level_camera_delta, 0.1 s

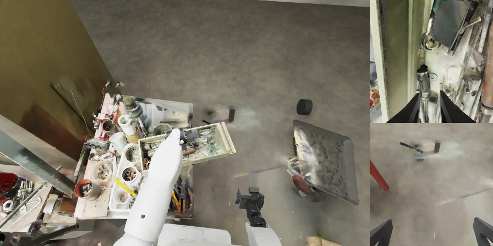R 330 1039 182, 10 59 80, 99 -4 -9, 89. L -46 786 361, -7 93 35, 31 35 -88, 21. Base. Head 6 59. Camera 1059, 0 86 51, 100 1 0

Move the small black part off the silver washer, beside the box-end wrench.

R500500500500500500500 L496502500500500500499
